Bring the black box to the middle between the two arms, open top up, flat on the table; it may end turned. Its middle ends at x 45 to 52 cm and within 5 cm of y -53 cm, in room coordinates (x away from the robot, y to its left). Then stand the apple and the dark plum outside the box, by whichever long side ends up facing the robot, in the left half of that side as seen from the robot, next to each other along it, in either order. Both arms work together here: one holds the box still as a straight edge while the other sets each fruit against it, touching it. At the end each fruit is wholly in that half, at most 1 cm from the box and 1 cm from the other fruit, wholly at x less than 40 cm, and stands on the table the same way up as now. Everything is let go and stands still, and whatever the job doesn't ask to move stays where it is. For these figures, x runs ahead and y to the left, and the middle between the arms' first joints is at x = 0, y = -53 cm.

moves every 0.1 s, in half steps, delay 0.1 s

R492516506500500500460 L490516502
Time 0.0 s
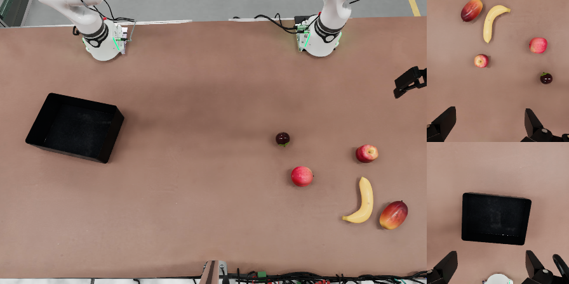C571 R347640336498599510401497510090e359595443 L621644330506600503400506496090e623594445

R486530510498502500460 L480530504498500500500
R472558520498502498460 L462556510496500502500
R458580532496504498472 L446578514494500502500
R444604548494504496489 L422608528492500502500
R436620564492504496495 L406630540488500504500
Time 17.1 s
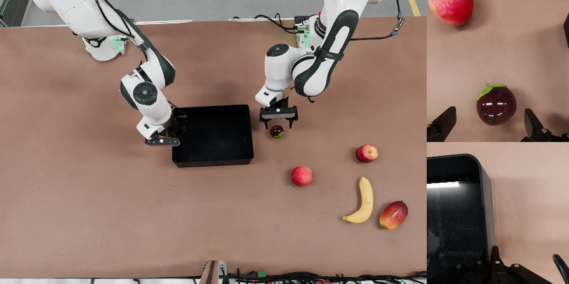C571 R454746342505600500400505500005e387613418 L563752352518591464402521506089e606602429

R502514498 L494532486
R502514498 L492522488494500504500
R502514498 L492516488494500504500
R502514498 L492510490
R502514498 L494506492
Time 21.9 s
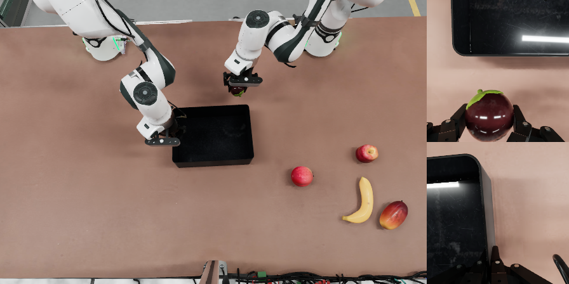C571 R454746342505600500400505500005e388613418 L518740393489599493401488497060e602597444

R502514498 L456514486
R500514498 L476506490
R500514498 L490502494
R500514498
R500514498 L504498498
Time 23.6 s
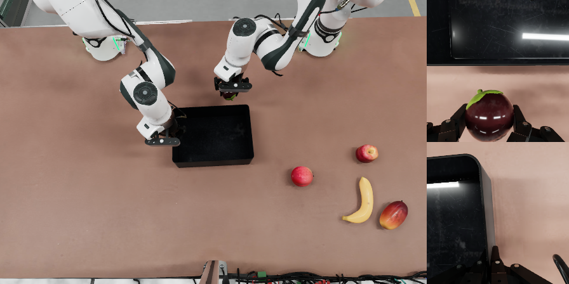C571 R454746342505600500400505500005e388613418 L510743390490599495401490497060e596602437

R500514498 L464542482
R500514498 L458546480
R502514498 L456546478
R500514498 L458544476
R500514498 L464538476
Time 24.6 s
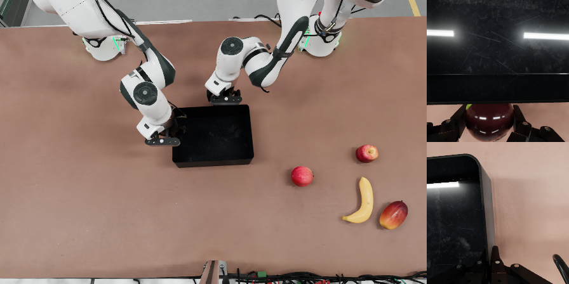C571 R454746342505600500400505500005e388613418 L503755384492600496400492497060e587611427

R500514498 L488510488
R500514498 L488510490
R500514498 L488508492
R500514498 L488508492
R500514498 L490506492
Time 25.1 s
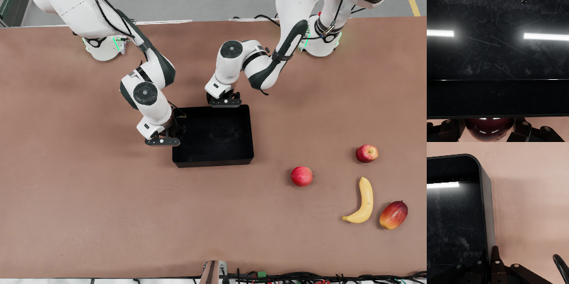C571 R454746342505600500400505500005e388613418 L503757382492600496400492497060e586612426

R500514498 L490506492
R500514498 L490506494
R500514498 L490506494
R500514500 L490504494
R500514500 L490504494
R500514500 L490504494
R500514500 L490504494
R500514500 L490504494
R500514500 L492504494
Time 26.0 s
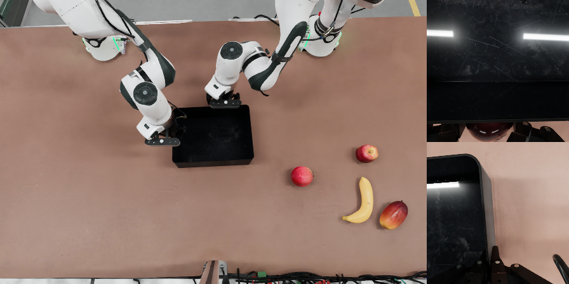C571 R454746342505600500400505501005e388613417 L502757381491600496400491497060e586613425

R500514500 L494504496
R500514500 L494504496
R500514500 L494504496
R500514500 L496504496
R500514500 L496504496
R500514500 L496504498500500502529
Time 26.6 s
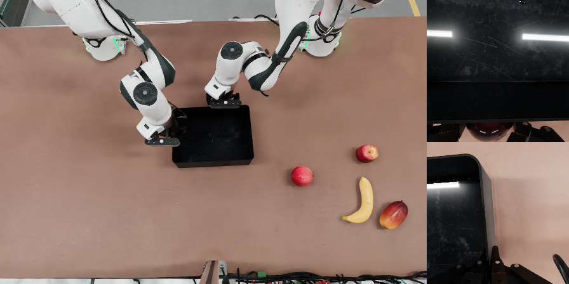C571 R454746342505600499400505501005e388613417 L502757381491599495401490497060e586613425

R500514500 L496504498500500502529
R500514502 L496502498500500502529
R500514502 L498502498500500500522
R500514502 L500500502500500498509
R500514502 L502496502
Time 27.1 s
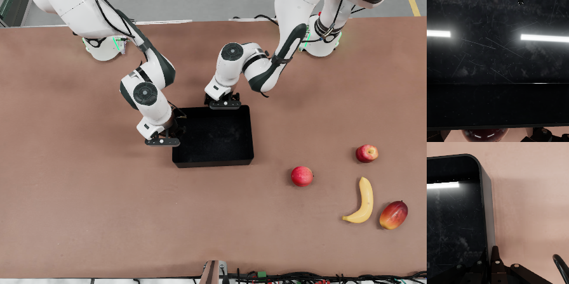C571 R454746342505600499400505501005e388613417 L501758380489599495401489496089e586614424

R500514502 L502494504
R500514502 L504496504
R500514502 L504496504
R500514502 L506496502
R500514502 L506496502
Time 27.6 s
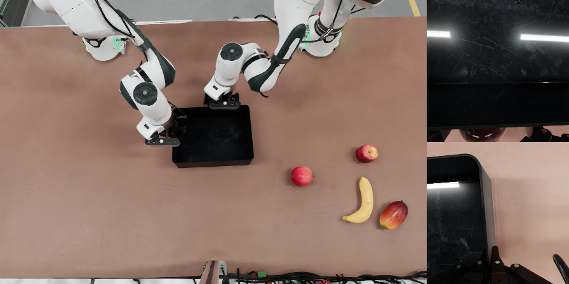C571 R454746342505600499400505501005e388613417 L501758381489599495401489497089e585614424

R500514502 L506496500
R500514502 L506488502
R500514502 L508480504
R500514502 L508472508
R500514502 L510466510
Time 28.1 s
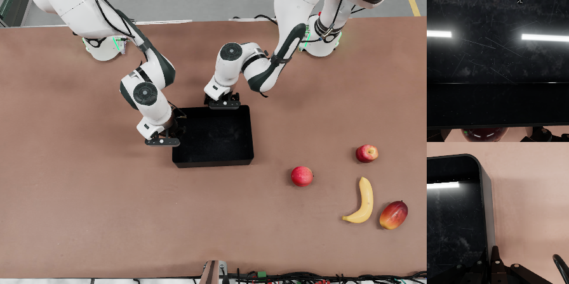C571 R454746342505600499400505501005e388613417 L501758381490599495401490497089e586613425

R500514502 L510460514
R500514502 L512458520
R500514502 L514450526
R500514502 L516446530
R500514502 L516432536
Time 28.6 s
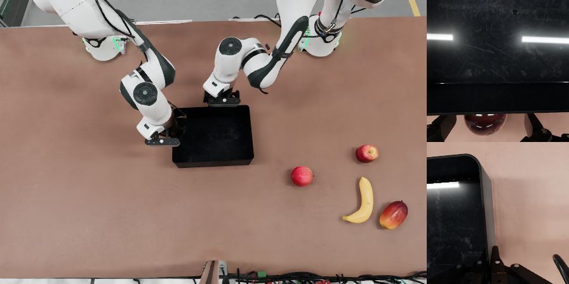C571 R454746342505600499400505501005e388613417 L501752380491599493400491498089e588610428

R500514502 L516420540506498504500
R500514502 L522402546506498504500
R500514502 L532388550504498504500
R500514502 L572382552
R500514502 L610384556
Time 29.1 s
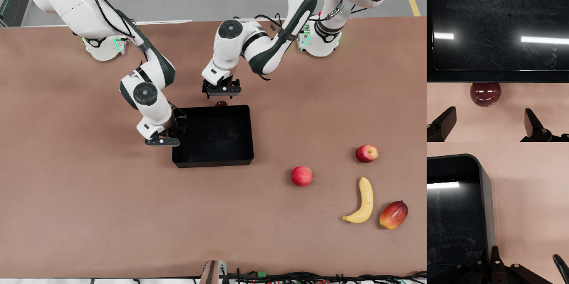C571 R454746342505600499400505501005e388613417 L501737384491599494401491496089e594603436

R500514502 L656416549
R500514502 L688448543
R500514500 L706478533
R500514502 L710494525
R500514502 L706500509
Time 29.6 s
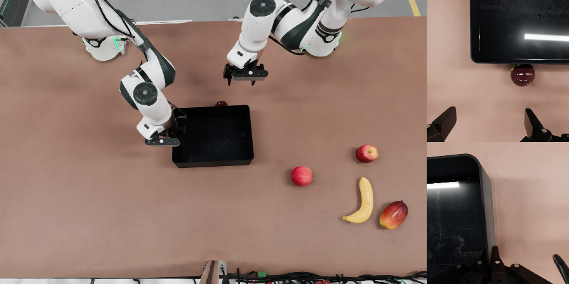C571 R454746342505600499400505501005e388613417 L526723390491600496400491496089e611593456

R500514502 L700500495
R500514502 L692500475494506504500
R500514502 L684500461492512504500
R500514502 L674500443488518504500
R500514502 L668502429486520502500
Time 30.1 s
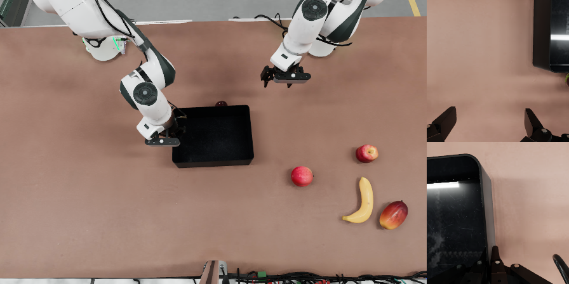C571 R454746342505600499400505501005e388613417 L560724385492600495400492500089e623592470

R500514502 L662504417484522502500
R500514502 L660506409482522500500
R500514502 L658506403482522498500
R500514502 L656508401482522498500
R500514502 L654512399484522496500
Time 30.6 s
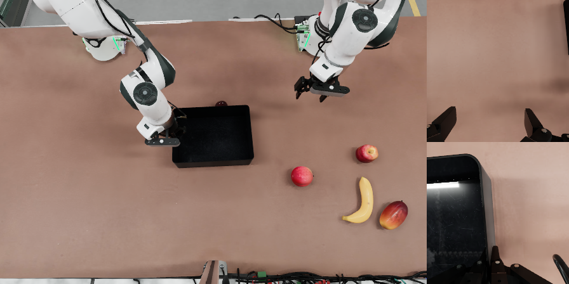C571 R454746342505600499400505501005e388613417 L590723369490599489401491513089e628592471

R500514502 L652516395486522496500
R500514502 L652516387486522494500
R500514502 L653518381486522494500
R500514502 L653518379488522494500
R500514502 L651520379488522494500
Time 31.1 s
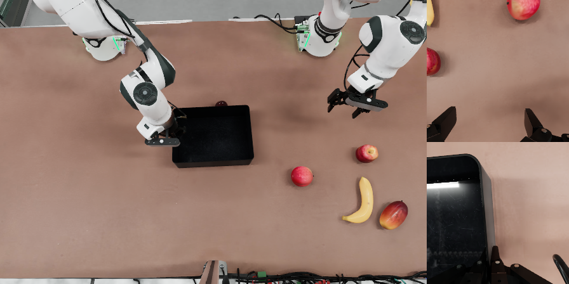C571 R454746342505600499400505501005e388613417 L617723353489598481404494527089e630592463

R500514502 L651522379486522494500
R500514502 L649524377484524494500
R500514502 L630540393488520494500
R500514502 L610556412492514494500
R500514502 L576570438496508496500
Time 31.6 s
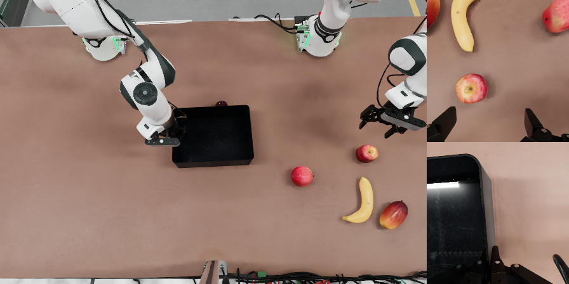C571 R454746342505600499400505501005e388613417 L643725334487596475408498540089e629594446

R500514502 L550576456
R500514502 L532568470
R500514502 L522556478
R500514502 L518536482
R500514502 L516522486
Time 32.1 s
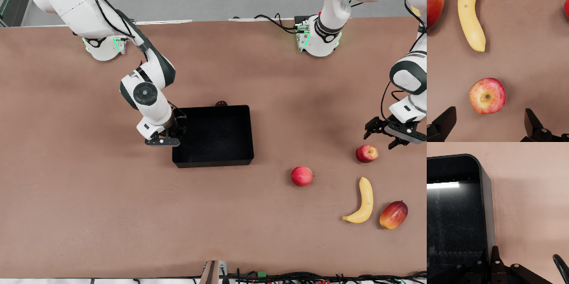C571 R454746342505600499400505501005e388613417 L649735329487596476410498543089e625599432

R500514502 L514512488
R500514502 L514508490494498500500
R500514502 L514508492494498500500
R500514502 L512510494
R500514502 L508510498
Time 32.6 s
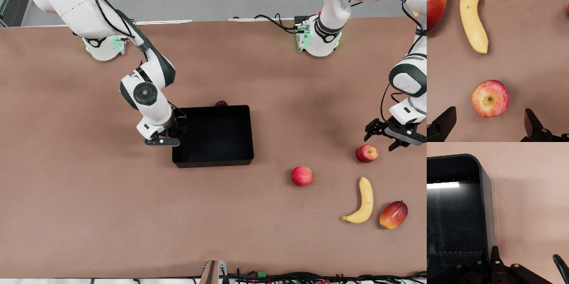C571 R454746342505600499400505501005e388613417 L650736327487596475410499543089e625600430

R500514502 L504508498
R500514502
R500514502
R500514502
R500514502
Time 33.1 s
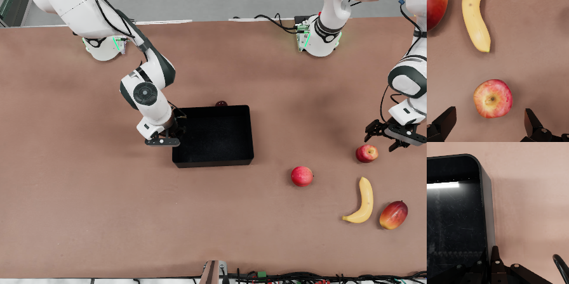C571 R454746342505600499400505501005e388613417 L651738327488596474409500542089e625600429

R500514502
R500514502
R500514502
R500514502 L498514500
R500514502 L496528498
R500514502 L496542494
R500514502 L498552492
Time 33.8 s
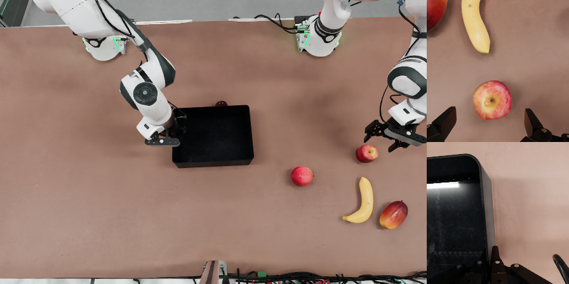C571 R454746342505600499400505501005e388613417 L651739327487595473409499542089e625601428

R500514502 L502554490
R500514502 L502554488
R500514502 L504550488
R500514502 L502544490
R500514502 L502536490
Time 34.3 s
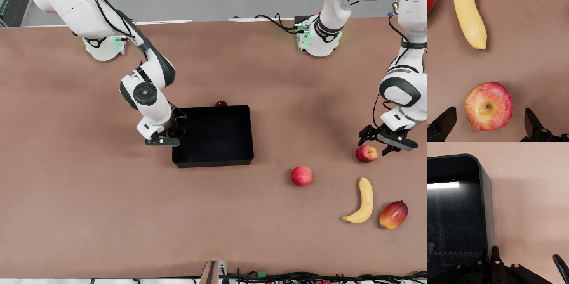C571 R454746342505600499400505501005e388613417 L650748326487596474409499542089e624605421

R500514502 L502528492
R500514502 L502520492
R500514502 L504516494
R500514502 L504508496
R500514502 L504504496
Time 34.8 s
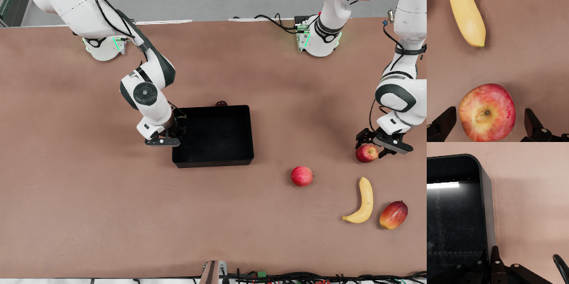C571 R454746342505600499400505501005e388613417 L650753325487596474409499542089e623607417

R500514502 L502502496
R500514502
R500514502
R500514502
R500514502
R500514502
R500514502
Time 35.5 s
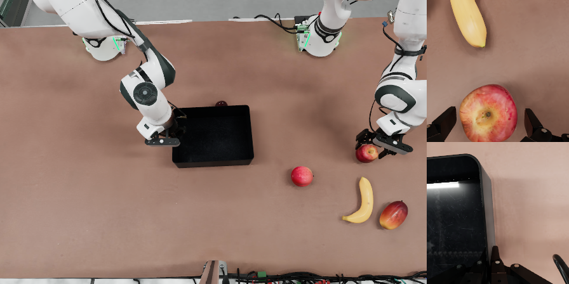C571 R454746342505600499400505501005e388613417 L650753325487596474409500542089e624608416

R500514502
R500514502 L500500500500500500460
R500514502 L500498500500500500460
R500514502 L500498502500500500460
R500514502 L500500502500500500460
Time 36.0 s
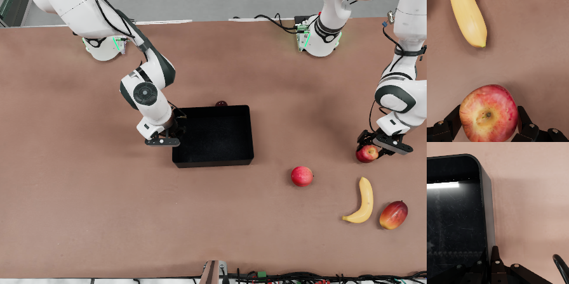C571 R454746342505600499400505501005e388613417 L650753324488596474409500542069e624608416

R500514502 L500500502500500500460
R500514502 L500500502500500500460
R500514502 L500500502500500500460
R500514502
R500514502
R500514502
R500514502
R500514502 L498486504
R500514502 L498472504
R500514502 L488446510
R500514502 L476420516
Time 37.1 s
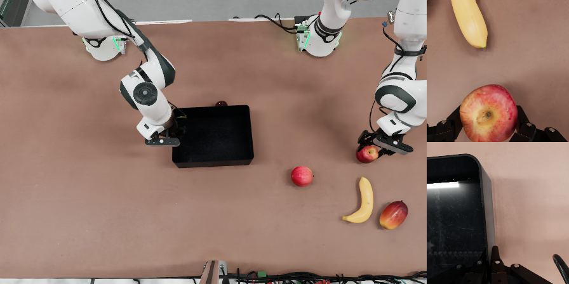C571 R454746342505600499400505501005e388613417 L650753324488596474409500542067e624607417

R500514502 L434408544
R500514502 L392408576
R500514502 L354432609
R500514502 L339454625
R500514502 L337472631
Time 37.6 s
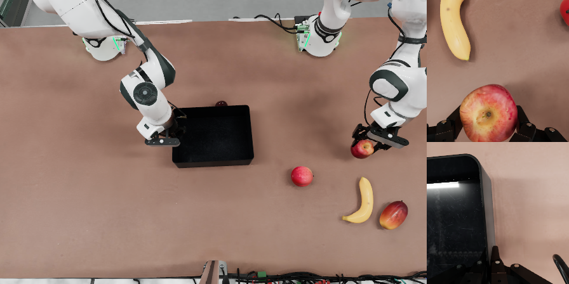C571 R454746342505600499400505501005e388613417 L637742328488596473409501542067e622601428

R500514502 L339482631
R500514502 L341484627
R500514502 L343484623
R500514502 L345482619
R500514502 L347482619500498502490
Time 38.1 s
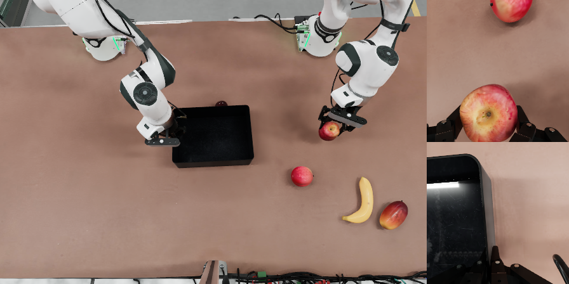C571 R454746342505600499400505501005e388613417 L607741347489596474409501542067e620595442

R500514502 L349482617
R500514502 L350484615
R500514502 L360484613
R500514502 L368486609
R500514502 L372486605
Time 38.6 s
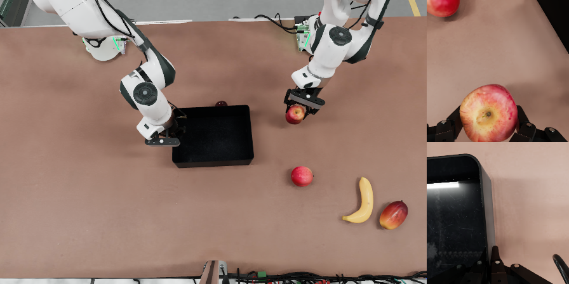C571 R454746342505600499400505501005e388613417 L575741365487596475409499542067e617593451

R500514502 L376488601
R500514502 L378488599
R500514502 L378488595496496496490
R500514502 L378490585496496496490
R500514502 L376492575496496494490
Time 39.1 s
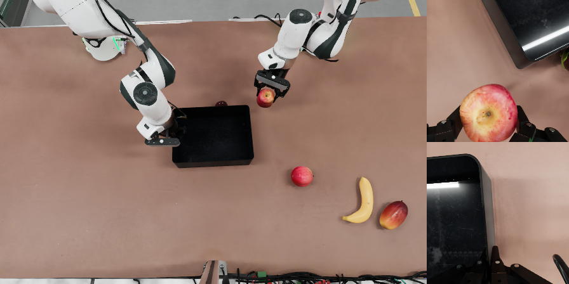C571 R454746342505600499400505501005e388613417 L547740385485596475410497543067e611593455

R500514502 L394502546498496494490
R500514502 L408514522498496494490
R500514502 L432526498
R500514502 L446534486504496498490
R500514502 L462536484506496498490
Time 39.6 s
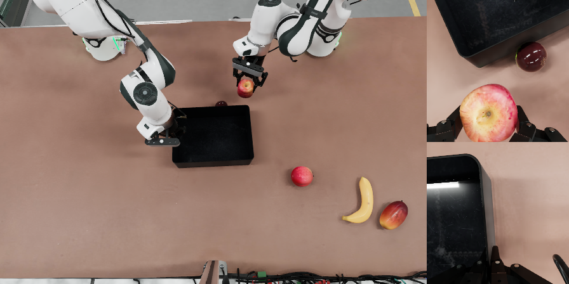C571 R454746342505600499400505501005e388613417 L528739394487595472409500542067e608595451

R500514502 L474532484
R500514502 L488524484
R500514502 L498516488
R500514502 L504508490
R500514502 L508506492494498496490
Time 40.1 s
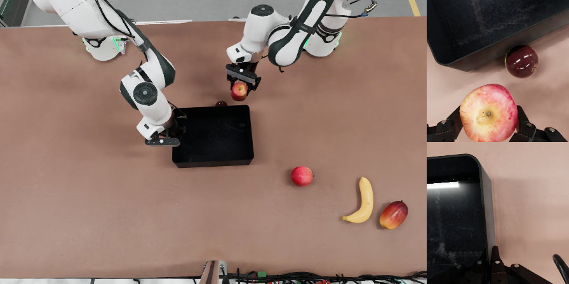C571 R454746342505600499400505501005e388613417 L523743393486596476409497542067e607598439

R500514502 L508504492494498496490
R500514502 L508504492494498496490
R500514502 L506502494496498496490
R500514502
R500514502
